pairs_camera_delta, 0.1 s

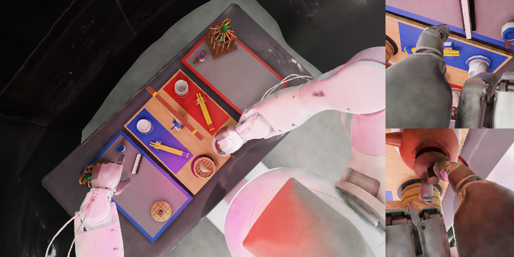R 137 67 915, -1 8 100, 95 -30 3, 12, tips -42 -84 195, -42 -103 195, -25 -78 96, -5 -80 91, 13 -87 81. L -259 159 849, 0 8 100, -30 -95 8, 63, tips -54 60 199, -54 133 199, -27 76 99, -5 79 94, 13 84 84. Camera 1010, 0 -9 -100

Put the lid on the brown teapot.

R: position x=+0 y=+1 z=+10 rotation rx=+0.0 ry=+0.0 rz=+0.1 grip=-12 index index_x=+0 index_y=+0 index_z=+0 | L: position x=+0 y=+0 z=+0 rotation rx=+0.1 ry=+0.1 rz=+0.0 grip=+1 thumb thumb_x=+0 thumb_y=+1 thumb_z=+0 index index_x=+0 index_y=-1 index_z=+0 middle middle_x=+0 middle_y=+0 middle_z=+0
